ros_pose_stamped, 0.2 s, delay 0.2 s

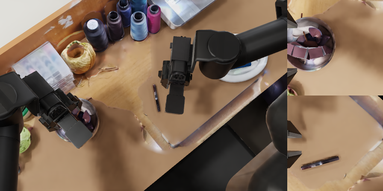R 316 -43 63, 0 0 -100, 71 70 0, 23. L 418 264 133, 0 0 -100, -9 100 0, 69. Camera 152 205 965, 21 -17 -96, -63 -78 0
right_pose: {position: {x: 0.3163, y: -0.0429, z: 0.0631}, orientation: {x: 0.388, y: 0.922, z: 0.001, w: 0.001}}
right_gripper: {position: 0.0231}
left_pose: {position: {x: 0.4183, y: 0.2638, z: 0.1325}, orientation: {x: 0.045, y: -0.999, z: 0.000, w: 0.001}}
left_gripper: {position: 0.0690}

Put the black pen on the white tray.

right_pose: {position: {x: 0.3220, y: -0.0132, z: 0.0621}, orientation: {x: 0.326, y: 0.946, z: -0.001, w: 0.001}}
right_gripper: {position: 0.0244}
left_pose: {position: {x: 0.4183, y: 0.2638, z: 0.1324}, orientation: {x: 0.045, y: -0.999, z: 0.000, w: 0.001}}
left_gripper: {position: 0.0694}
